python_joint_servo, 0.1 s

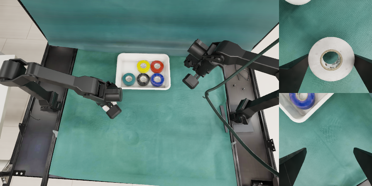R joints -39 86 68 -62 1 5, 162 -222 126, 11 15 -98, 78 -62 0, 86. L joints 7 90 55 -48 -7 -43, 25 186 45, 12 -12 -99, -72 -69 -1, 72. Camera -242 20 865, 38 2 -93, 6 -100 1
right.servo_j([-0.673, 1.496, 1.191, -1.080, 0.012, 0.094])
right.gripper.move(0.086)
left.servo_j([0.121, 1.569, 0.958, -0.840, -0.125, -0.744])
left.gripper.move(0.072)

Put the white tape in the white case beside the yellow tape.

left.servo_j([0.273, 1.593, 1.119, -0.957, -0.105, -0.585])
left.gripper.move(0.031)
